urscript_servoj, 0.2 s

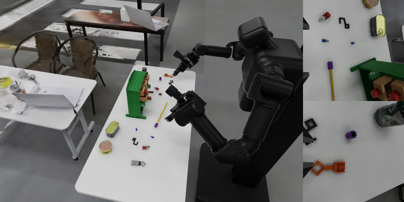R joints -1 -45 2 -99 -66 56 -26, 467 -415 70, 57 -7 -82, -11 -99 1, 31. L joints -12 35 -6 -122 117 79 81, 412 196 218, 56 -14 -82, -23 -97 0, 65. Camera 330 950 1042, 17 -70 -69, -97 -24 0
servoj([-0.0154, -0.7814, 0.0343, -1.7274, -1.1487, 0.9832, -0.4492]) # right
rq_move(181) # right
servoj([-0.2085, 0.6077, -0.1054, -2.1310, 2.0349, 1.3705, 1.4088]) # left
rq_move(100) # left

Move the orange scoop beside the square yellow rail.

servoj([-0.0276, -0.7771, 0.0501, -1.6825, -1.1188, 0.9485, -0.4181]) # right
rq_move(184) # right
rq_move(101) # left
